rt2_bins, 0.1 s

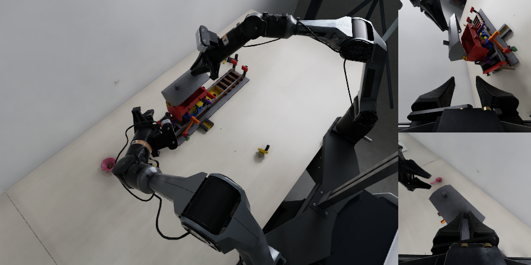R 489 -19 234, 52 51 -69, 70 -72 0, 12. L 480 185 186, 54 -76 -37, -43 14 -89, 47. Camera 103 413 797, 34 -40 -85, -76 -65 0

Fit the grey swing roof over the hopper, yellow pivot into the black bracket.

0 128 128 126 128 128 128 255 128 128 128 128 128 128 135
